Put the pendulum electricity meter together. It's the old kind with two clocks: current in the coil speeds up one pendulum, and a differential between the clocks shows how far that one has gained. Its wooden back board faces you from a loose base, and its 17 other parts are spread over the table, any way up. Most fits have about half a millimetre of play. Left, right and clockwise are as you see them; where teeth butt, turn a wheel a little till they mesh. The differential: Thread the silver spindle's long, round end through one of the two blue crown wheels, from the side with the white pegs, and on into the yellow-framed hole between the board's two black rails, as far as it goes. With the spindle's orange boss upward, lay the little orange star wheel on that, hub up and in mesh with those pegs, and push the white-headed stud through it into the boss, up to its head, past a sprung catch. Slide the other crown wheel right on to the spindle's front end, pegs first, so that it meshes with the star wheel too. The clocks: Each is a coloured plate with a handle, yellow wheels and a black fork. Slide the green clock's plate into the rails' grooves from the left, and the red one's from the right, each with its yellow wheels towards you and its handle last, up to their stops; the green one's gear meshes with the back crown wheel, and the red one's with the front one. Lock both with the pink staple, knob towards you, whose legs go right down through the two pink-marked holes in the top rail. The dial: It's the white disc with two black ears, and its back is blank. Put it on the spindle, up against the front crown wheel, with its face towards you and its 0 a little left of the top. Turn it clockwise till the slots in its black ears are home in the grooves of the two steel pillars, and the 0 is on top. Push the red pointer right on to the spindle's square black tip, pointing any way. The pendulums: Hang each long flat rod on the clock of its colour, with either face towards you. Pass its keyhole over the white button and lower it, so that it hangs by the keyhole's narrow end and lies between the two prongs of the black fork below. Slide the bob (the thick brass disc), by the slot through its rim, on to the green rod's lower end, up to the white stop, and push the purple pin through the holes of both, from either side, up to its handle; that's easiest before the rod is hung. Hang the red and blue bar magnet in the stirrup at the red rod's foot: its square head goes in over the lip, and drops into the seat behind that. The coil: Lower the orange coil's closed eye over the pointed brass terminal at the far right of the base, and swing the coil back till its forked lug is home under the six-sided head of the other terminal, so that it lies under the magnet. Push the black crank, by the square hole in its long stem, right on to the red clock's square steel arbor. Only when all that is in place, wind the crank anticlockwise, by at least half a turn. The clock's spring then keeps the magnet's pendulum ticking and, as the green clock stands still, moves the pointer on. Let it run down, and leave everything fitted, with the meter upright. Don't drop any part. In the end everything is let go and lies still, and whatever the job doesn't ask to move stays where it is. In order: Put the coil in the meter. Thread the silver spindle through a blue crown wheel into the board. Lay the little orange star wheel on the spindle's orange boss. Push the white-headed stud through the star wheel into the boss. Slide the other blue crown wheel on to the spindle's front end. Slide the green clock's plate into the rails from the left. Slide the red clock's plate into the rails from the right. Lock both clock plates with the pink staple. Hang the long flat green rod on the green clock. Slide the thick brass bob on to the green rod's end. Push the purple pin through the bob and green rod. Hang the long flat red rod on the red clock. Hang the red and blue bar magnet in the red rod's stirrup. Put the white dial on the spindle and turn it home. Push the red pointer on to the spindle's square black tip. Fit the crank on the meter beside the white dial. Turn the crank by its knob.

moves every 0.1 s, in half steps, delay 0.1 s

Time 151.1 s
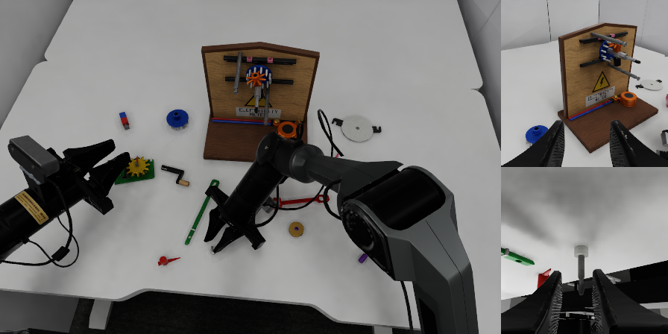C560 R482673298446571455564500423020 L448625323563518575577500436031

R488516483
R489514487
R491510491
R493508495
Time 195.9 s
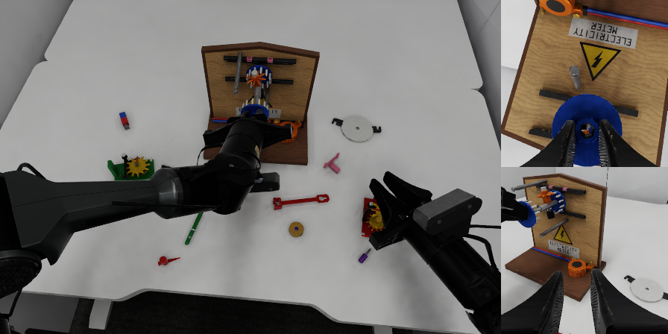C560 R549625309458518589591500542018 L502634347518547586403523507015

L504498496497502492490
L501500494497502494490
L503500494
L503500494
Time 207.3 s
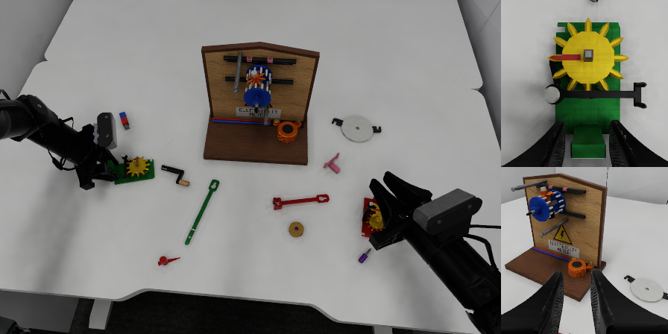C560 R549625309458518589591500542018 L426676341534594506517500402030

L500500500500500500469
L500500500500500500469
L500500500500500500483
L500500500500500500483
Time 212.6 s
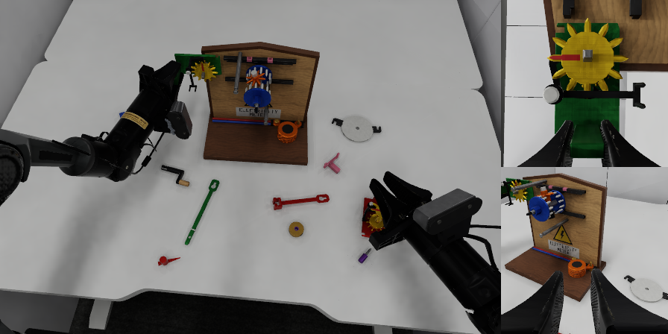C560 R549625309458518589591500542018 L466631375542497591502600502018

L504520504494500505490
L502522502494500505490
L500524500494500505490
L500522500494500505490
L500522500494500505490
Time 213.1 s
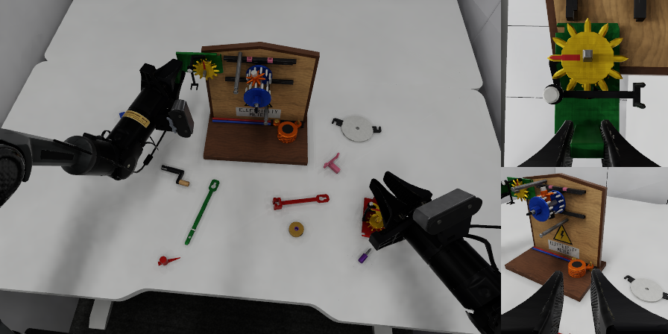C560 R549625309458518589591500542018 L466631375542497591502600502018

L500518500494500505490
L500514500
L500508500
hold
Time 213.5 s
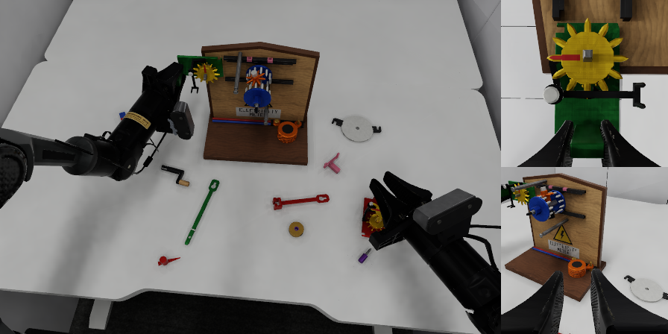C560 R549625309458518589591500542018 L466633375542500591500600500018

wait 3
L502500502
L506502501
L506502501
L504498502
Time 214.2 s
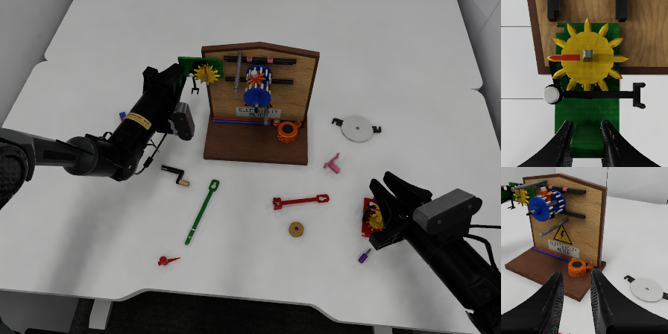C560 R549625309458518589591500542018 L466634375542501591500600499018

L502496502
L500496502
L500496502
L500496502
L500496502
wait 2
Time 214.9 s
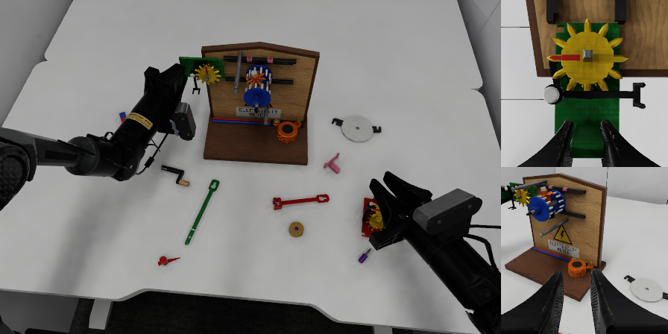C560 R549625309458518589591500542018 L467634375542501591500600499018

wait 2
L506500499
L510500499
L516500498
L516500498
L514500500
L512500499
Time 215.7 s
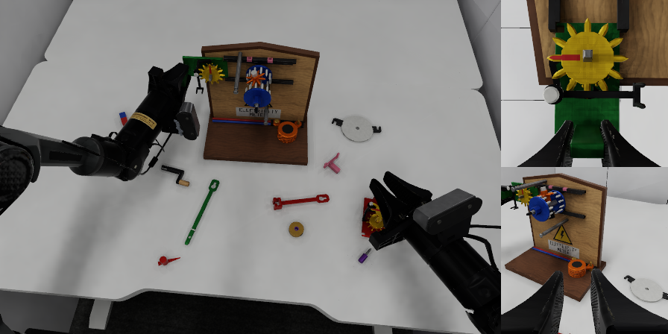C560 R549625309458518589591500542018 L469634375542500591500600500018

L508500499
L506500499
hold
hold
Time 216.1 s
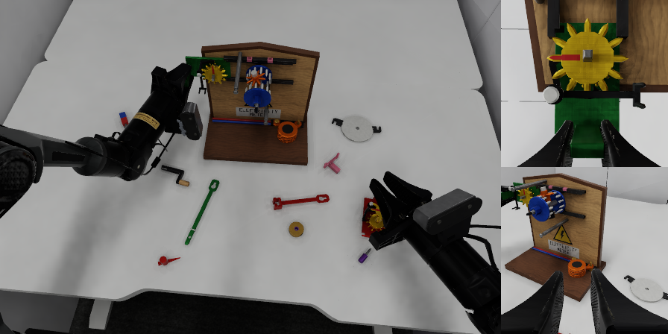C560 R549625309458518589591500542018 L470634375542500591500600500018

hold
L508500499
L516500500
L522500500
L524498497
L524500497
L524500499
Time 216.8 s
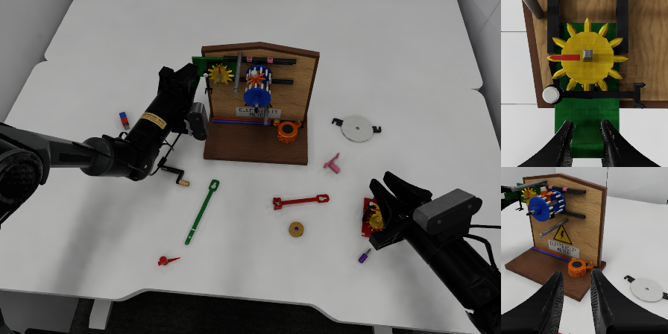C560 R549625309458518589591500542018 L474634375542500591500600500018

L524500499500502500490
L522500500
L514500498
L514500498
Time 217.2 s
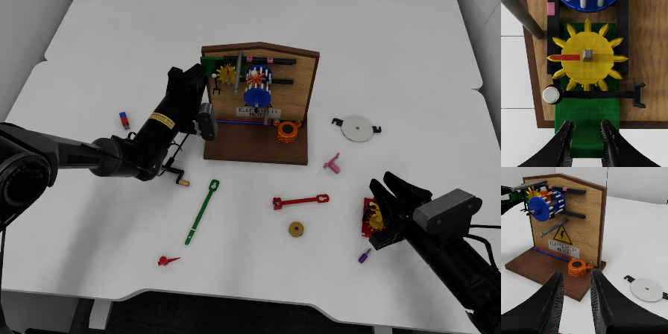C560 R549625309458518589591500542018 L477634375543500591500600500018

L516500498
L516500500
L514500500
L510500499
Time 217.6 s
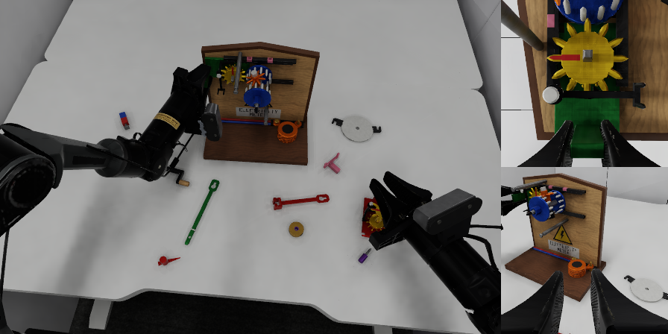C560 R549625309458518589591500542018 L480634374543500590500600500018

L510500499
L510498499
L506498499
L504500500
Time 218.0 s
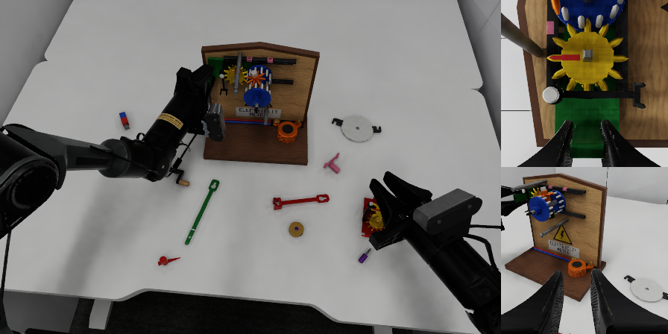C560 R549625309458518589591500542018 L481634374542500591500600500018

L504500500
L504500500
L504500500
L504498500
L504500500
L504500500
L504500500
L504500500
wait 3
L502498502502502500516
L502500500500502500516
L502500500500500500513
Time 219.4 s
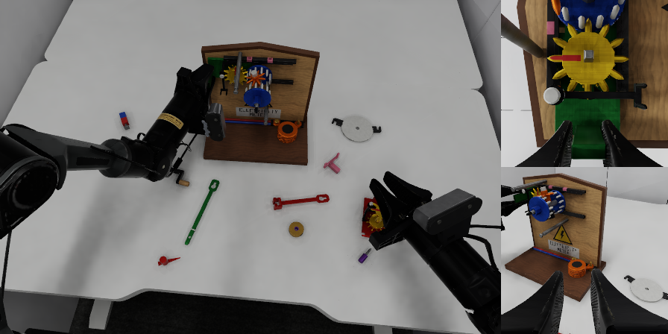C560 R549625309458518589591500542018 L481633375542500591500600500025

L496510496
L494512499
L492510499
L492510499
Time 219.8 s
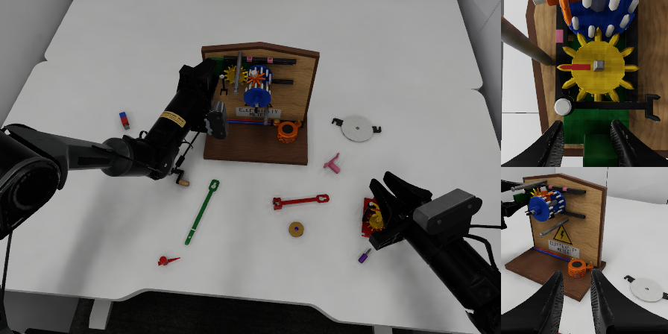C560 R549625309458518589591500542018 L483632375543499590501600501032

L492510499
L494508501
L494504501
L494502503
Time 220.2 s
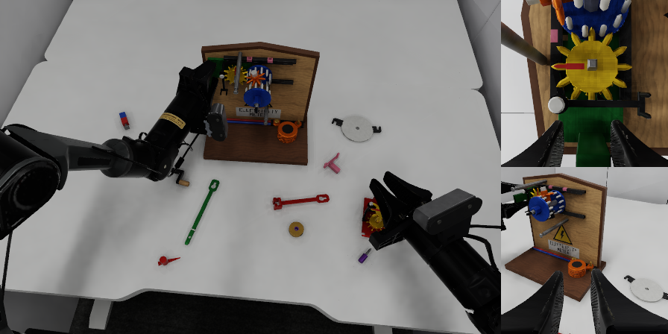C560 R549625309458518589591500542018 L482633374543500590500600500032

L496502502
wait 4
R509504511496504498500 L497498488
R520510522493508495500 L493498477
R547520543487520489500 L486496465
R569530561480528486500 L484488460
R595544578468538481500 L485484455506502495500
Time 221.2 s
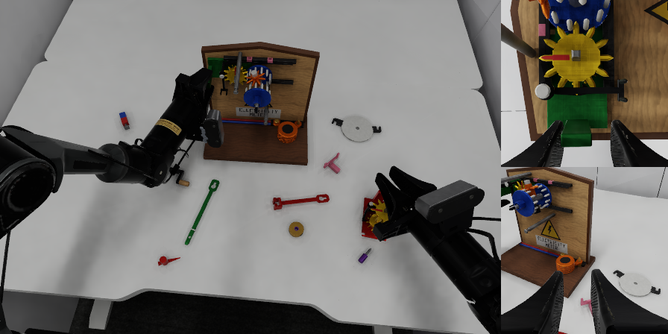C560 R554627313465523591593499536018 L480636371542503591499600497032

R612554586460546480500 L485484451506502495500
R622566583449552479515 L476474442500506486500
R623574573442556482515 L467464435493510475500
R606580553434554489507 L458444430481520454500
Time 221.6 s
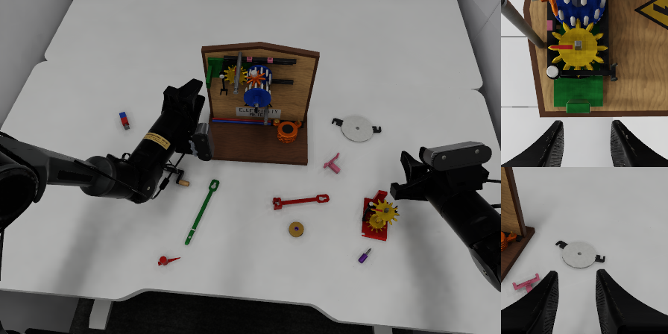C560 R572635327492546589599493512029 L475635363543503590501600496032

R586584535431552495500 L456430426471526439500
R552584513426546504500 L453432423460528432500
R526582497423542510500 L457444418455530435500
R483578478418532519500 L459466416447526439500
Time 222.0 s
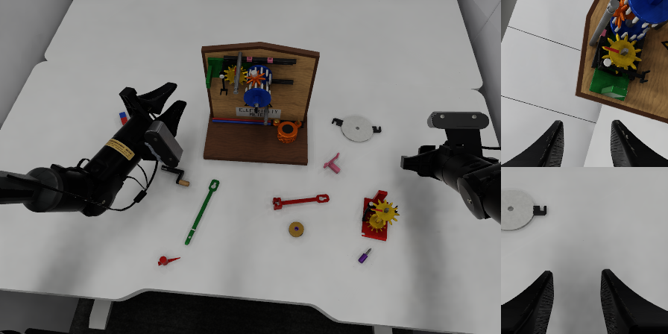C560 R586649334517575564599490487033 L467625351553502585530593479032

R454574463414526523500 L458478414444522444500
R424560452417516529500 L458494414440516446500
R405550444417510533500 L455504416438510446500
R408540446431504530500 L456514424436504445500
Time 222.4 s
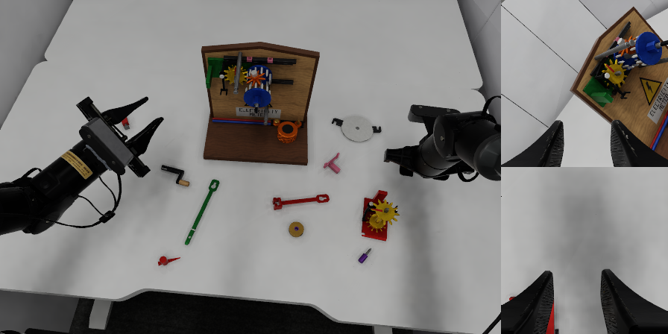C560 R580660330512597521597493476033 L459620338562508578554568450032

R416534451444500526500 L456520430433500443500
R446534466466498516500 L461522440435496441500
R470536479483498508500 L464522448437492442500
R487524489492498503500 L476518460451492453500
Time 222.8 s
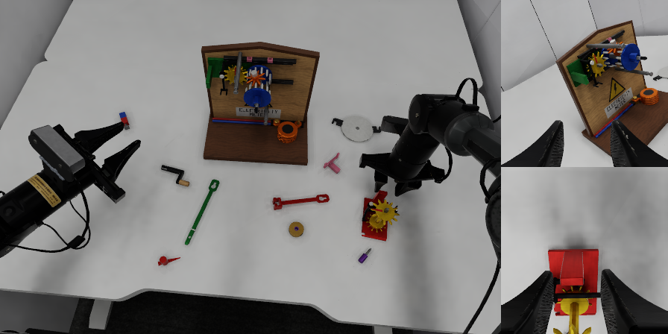C560 R568667324499600494597499474033 L451623328564515576571527435032

R493510495 L485512469464494464500
R495504494 L494508481480498480500
R496502496 L499502488491500489500
R496502496 L503498494
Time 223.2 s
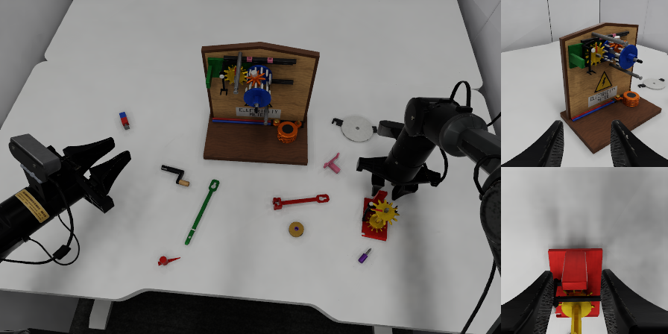C560 R568668323498600491597499475033 L448625324563518576577501436032

R496502496 L504496496
R496502496 L504496496
R498500496 L504496496
R498500496 L504496496
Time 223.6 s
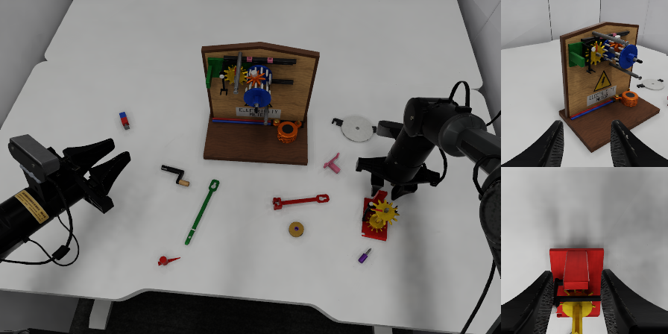C560 R567669323498600491597499475033 L448625323563518576577500436032

L504496496
hold
hold
hold
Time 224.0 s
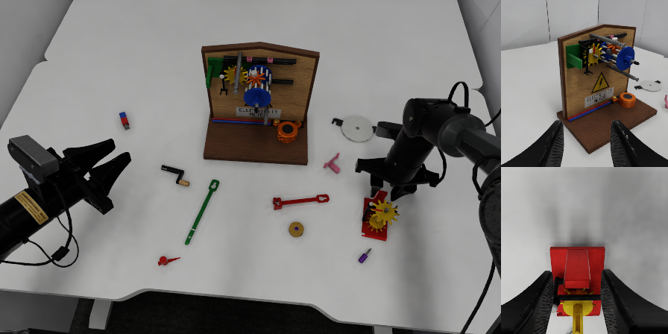C560 R567669322498600491597499476033 L448625323564517575576499435032

hold
R502512500
R502522500
R502526500
R502526502
R502518502
R502516502
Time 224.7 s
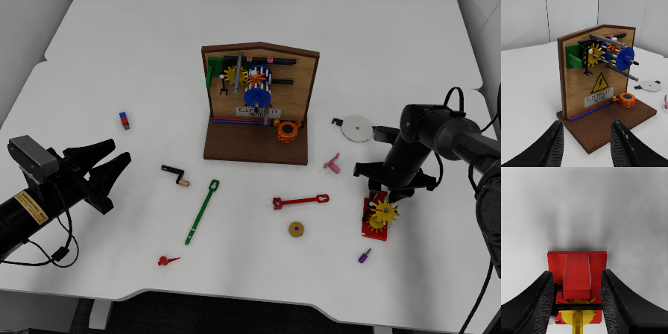C560 R567672322498600491597499476033 L448625323564517575576499435032

R502518500
R502520500
R502522500
R504516500
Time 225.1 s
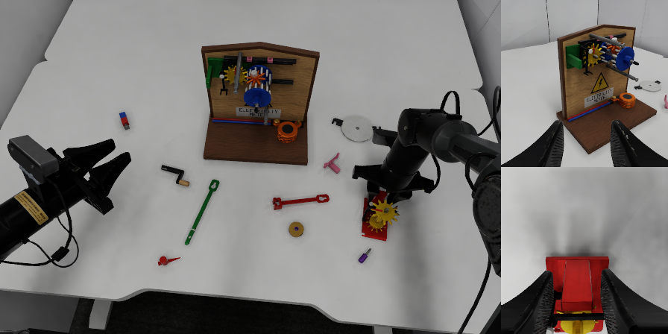C560 R567675322498600491597499476033 L448625323564517575576499435032

R504510500
R502504500
R502504502
R504502502
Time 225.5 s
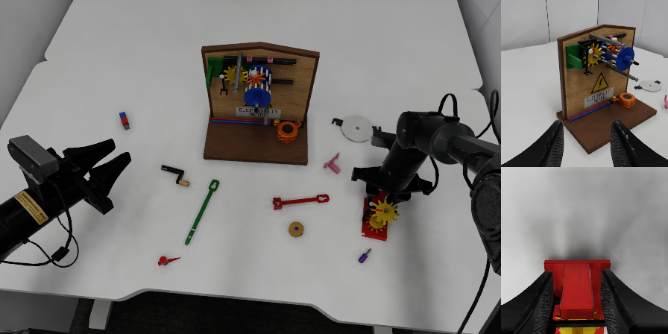C560 R567676322498600491597499476033 L448625323564517575576499435032

hold
hold
hold
R500500502500500502467
R500500502500500502467
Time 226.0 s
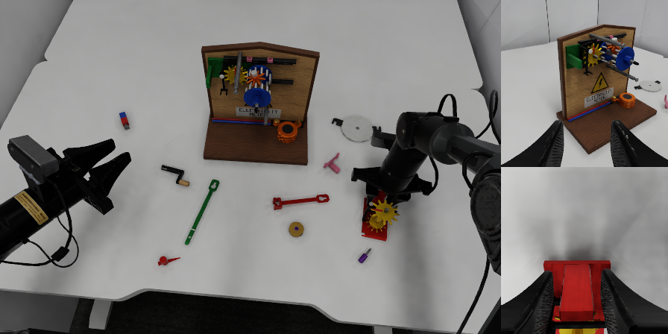C560 R567676322498600491597499476026 L448625323564517575576499435032

R500500502500500500482
R500500502500502500483
R502500502500502500483
R500500502500502500483
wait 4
R500480500
R500458500
R496430517514500498490
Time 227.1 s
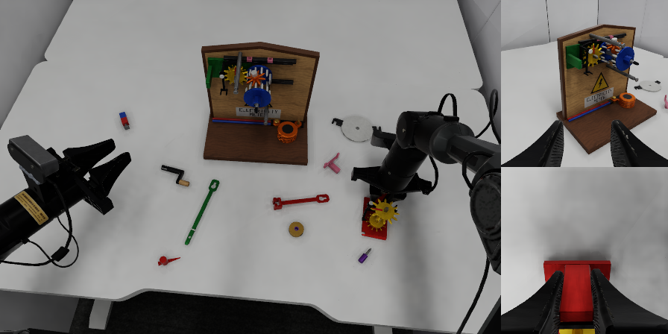C560 R567676322498600491597500476018 L448625323564517575576499435032

R491406531528500495490
R481400566556502494490
R470406594578502494490
R453414608593506502490
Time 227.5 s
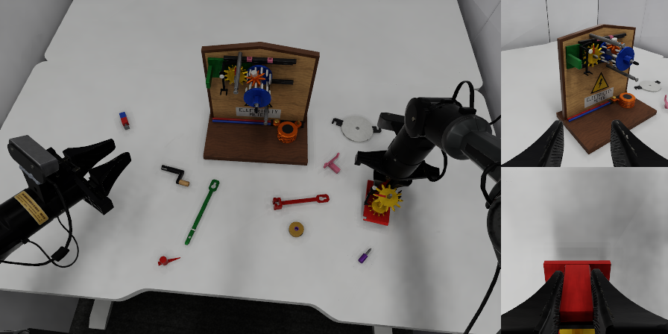C560 R566664328499600508596503474018 L448625323564517575576499435032

R441418607596510512490
R434422594590520529490
R429422586585528541490
R437426569576536552490
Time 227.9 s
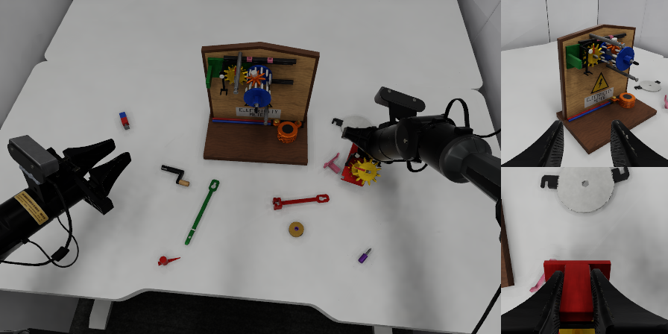C560 R558654344496585553593522471018 L448625323564517575576499435032

R444430558569542561490
R461432545564544568490
R474432537562544570490
R488438523560542572490
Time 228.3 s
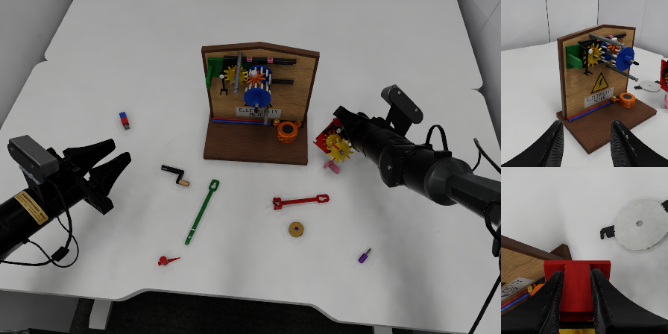C560 R550647353490559580571561465018 L448625323564517575576499435032

R499440512558542574490
R512444499558538574490
R517448488559534576490
R506450503555524566490
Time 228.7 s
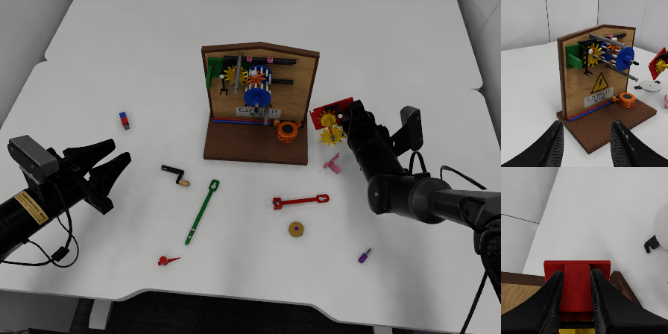C560 R551642355496530595532591472018 L448625323564517575576499435032

R492452521553516559490
R471452547540506538490
R457450565530502521490
R458452559521500508490
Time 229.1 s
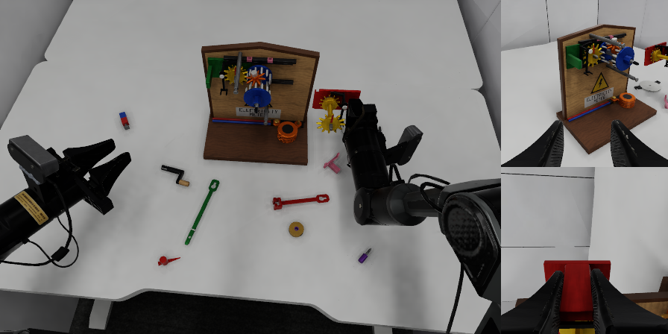C560 R551639360501509600502600491018 L448625323564517575576499435032

R463460544514500502490
R476472523510498499490
R485478510506498497490
R490480503506498497490
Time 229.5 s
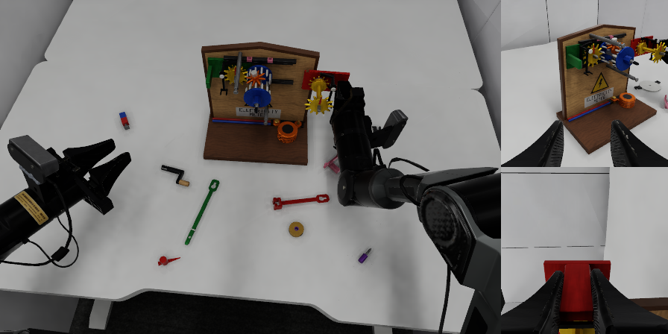C560 R547637367501504600499600496018 L448625323564517575576499435032

R490478501506498497490
R490476501508498499490
R492476501508498499490
R492476501508498499490
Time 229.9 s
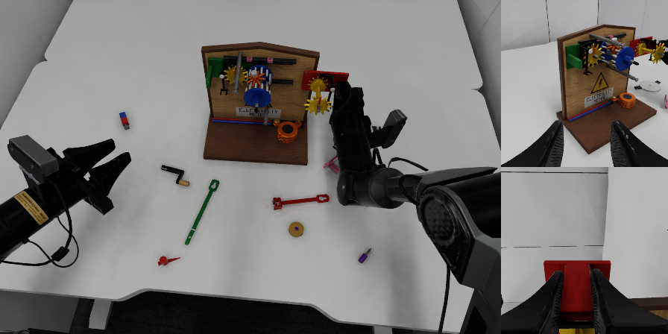C560 R546637367501504600499600496018 L448625323564517575576499435032

R494480501506500499490
R496482500
R498486498
R502490500
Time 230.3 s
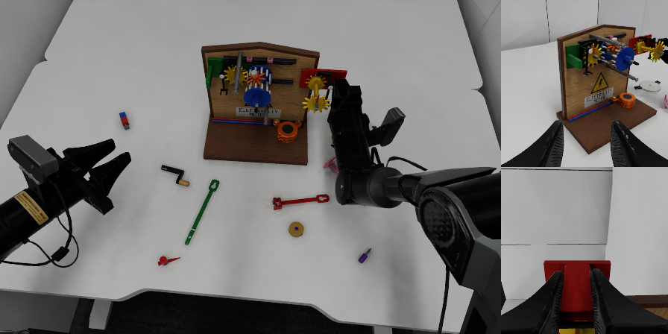C560 R545635367500502600500600498018 L448625323564517575576499435032

R504496500
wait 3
R498500502
R494498505500498500490
R491498507
